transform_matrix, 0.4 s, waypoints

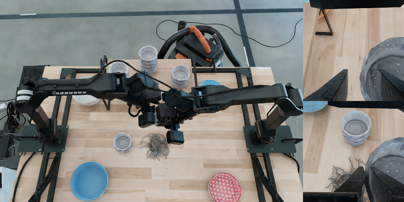R -9 -13 237, -5 63 -77, 100 8 0, 6. L 62 -5 235, 5 -64 -76, -100 -7 0, 27. Camera -298 4 1022, 44 2 -90, 0 -100 -2
right matrix: -0.061 0.997 -0.048 -0.009 0.771 0.078 0.632 -0.013 0.634 0.001 -0.773 0.237; gripper: 0.006
left matrix: 0.055 -0.997 0.047 0.062 -0.762 -0.072 -0.644 -0.005 0.645 0.000 -0.764 0.235; gripper: 0.027

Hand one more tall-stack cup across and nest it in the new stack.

right matrix: -0.058 0.997 -0.045 -0.007 0.772 0.073 0.632 -0.013 0.634 0.002 -0.774 0.238; gripper: 0.000
left matrix: 0.056 -0.997 0.050 0.062 -0.757 -0.075 -0.649 -0.005 0.651 -0.002 -0.759 0.236; gripper: 0.000
